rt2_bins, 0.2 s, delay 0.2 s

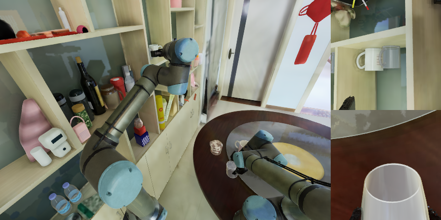R 269 -262 121, -8 41 -91, -99 -16 2, 64. L 431 159 828, 87 46 -17, -47 89 0, 87. Camera -338 -2 977, 82 19 -55, 17 -98 -9

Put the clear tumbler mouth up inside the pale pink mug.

0 133 117 155 102 125 127 187 128 128 128 128 128 128 0
